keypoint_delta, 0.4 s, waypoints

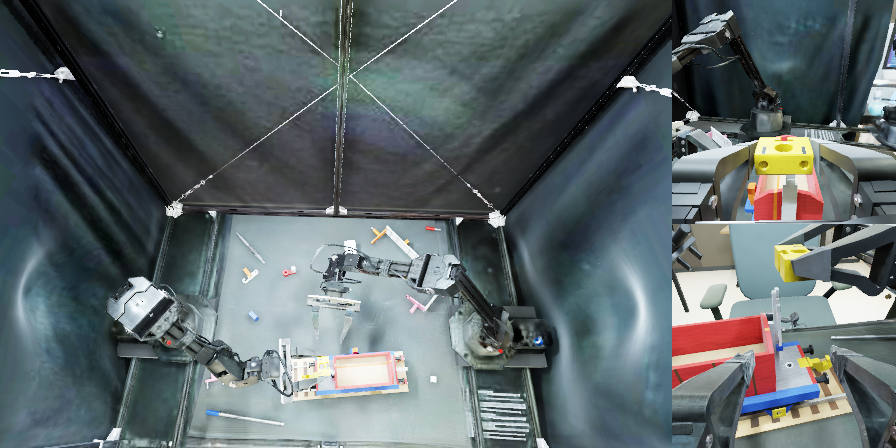R 8 1073 186, -12 9 -99, -99 0 12, 59. L -9 1018 106, 100 -3 9, 9 -3 -100, 45. Camera 1235, 2 89 45, 100 -2 0

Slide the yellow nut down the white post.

R499494499505502500496499500 L504507492496504538506500449
